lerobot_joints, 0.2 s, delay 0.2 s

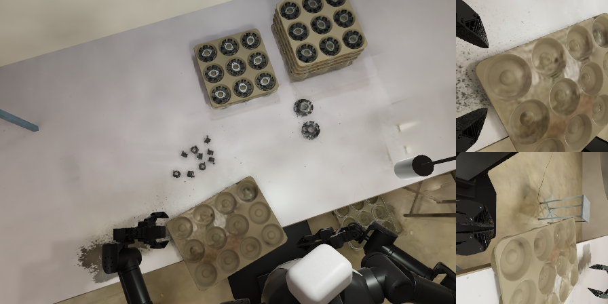R joints 56 -47 -2 -134 3 -5 52, 100 -88 63, 0 84 -55, 100 1 0, 3. L joints -9 66 -12 -74 4 -26 -91, 343 433 78, -14 -47 -87, -96 27 1, 92. Camera 334 166 1464, 18 -6 -98, -31 -95 0
{"right_j1.pos": 56.1, "right_j2.pos": -47.2, "right_j3.pos": -1.6, "right_j4.pos": -133.6, "right_j5.pos": 2.8, "right_j6.pos": -4.8, "right_j7.pos": 51.9, "right_grip.pos": 3, "left_j1.pos": -9.4, "left_j2.pos": 66.1, "left_j3.pos": -11.6, "left_j4.pos": -74.1, "left_j5.pos": 3.8, "left_j6.pos": -26.2, "left_j7.pos": -90.9, "left_grip.pos": 100}

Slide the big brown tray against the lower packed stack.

{"right_j1.pos": 56.1, "right_j2.pos": -47.2, "right_j3.pos": -1.6, "right_j4.pos": -133.6, "right_j5.pos": 2.8, "right_j6.pos": -4.8, "right_j7.pos": 51.9, "right_grip.pos": 2, "left_j1.pos": -19.5, "left_j2.pos": 64.1, "left_j3.pos": -21.1, "left_j4.pos": -68.0, "left_j5.pos": 1.2, "left_j6.pos": -33.6, "left_j7.pos": -92.0, "left_grip.pos": 100}
